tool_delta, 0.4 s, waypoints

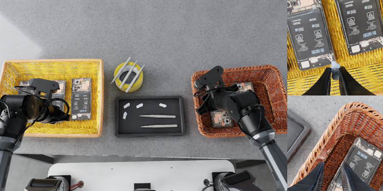R 220 752 280, -13 90 41, 83 -13 54, 22. L -281 760 220, 0 98 20, 98 4 -19, 11. Camera 861, 1 94 35, 100 -1 0

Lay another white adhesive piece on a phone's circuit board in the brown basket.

R548418522520480445499 L487373509507491477494
